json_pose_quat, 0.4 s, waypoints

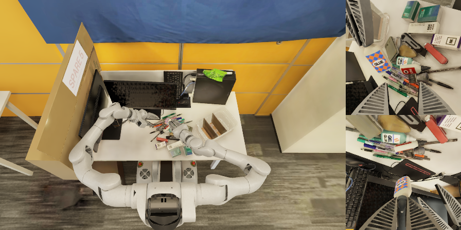R 521 -44 211, 74 44 -51, -53 84 -6, 14. L 557 73 168, 18 -61 -77, -49 62 -61, 57. Camera -130 -25 1473, 49 -2 -87, -3 -100 1
{"right": {"position": [0.521, -0.044, 0.211], "rotation": [0.483, -0.257, 0.829, 0.113], "gripper": 0.014}, "left": {"position": [0.557, 0.073, 0.168], "rotation": [0.002, 0.273, -0.900, 0.341], "gripper": 0.057}}

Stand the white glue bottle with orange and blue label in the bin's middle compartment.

{"right": {"position": [0.572, -0.131, 0.234], "rotation": [0.370, -0.257, 0.888, 0.089], "gripper": 0.010}, "left": {"position": [0.565, 0.048, 0.145], "rotation": [-0.056, 0.068, -0.951, 0.295]}}
